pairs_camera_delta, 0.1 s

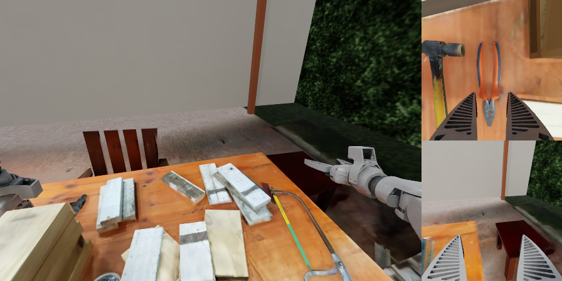R 461 87 703, 0 -14 99, 100 -1 -1, 119. L -639 315 596, 0 90 44, 24 42 -87, 66. Base. Camera 589, -1 -89 -45

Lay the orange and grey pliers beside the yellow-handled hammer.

R: position x=+0 y=+0 z=+0 | L: position x=+0 y=-41 z=-18 rotation rx=+0.3 ry=+0.0 rz=-0.2 grip=+2 | base forward=+0 left=+0 turn_left=+0.0
